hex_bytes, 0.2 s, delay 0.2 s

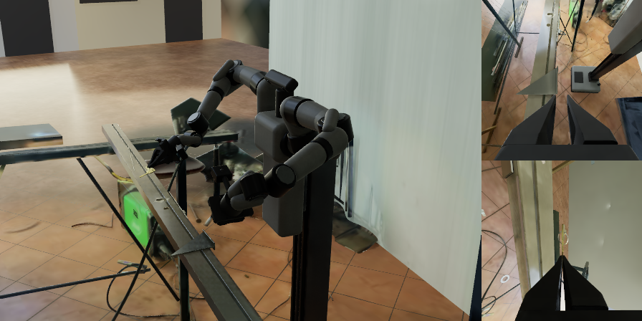R -310 686 1827, -66 46 -60, -45 -88 -17, 1. L -48 639 1313, -28 71 64, 91 0 41, 19. Base. Camera 1817, 0 34 94, 100 0 0

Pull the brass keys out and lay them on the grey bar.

7B67B37FD7C07EE805FFF800800800800800800C85800800800
